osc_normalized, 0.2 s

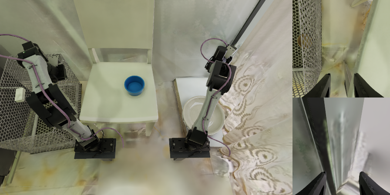R 569 -571 395, 58 -76 -28, -79 -61 1, 38. L 306 410 520, 30 -5 -95, 17 -98 11, 27. Camera -172 -3 1232, 46 -2 -89, -1 -100 2

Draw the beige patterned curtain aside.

[-0.014, -0.344, -0.027, -0.031, -0.028, -0.150, 0.16, 0.015, -0.336, 0.021, 0.052, -0.003, -0.266, 0.38]
